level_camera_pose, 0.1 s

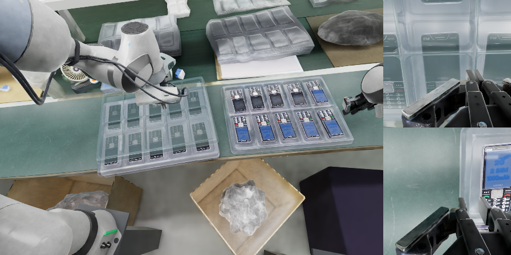R 527 639 383, -1 100 9, -100 0 -4, 24. L -168 634 447, 0 100 0, -99 0 -14, 5. Camera 705, -8 88 47, 100 9 0
R632660346499600509400500496024 L458659362500600500401500486005

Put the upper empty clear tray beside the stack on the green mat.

R632660346499600509400500495024 L458658361500600499401500486000
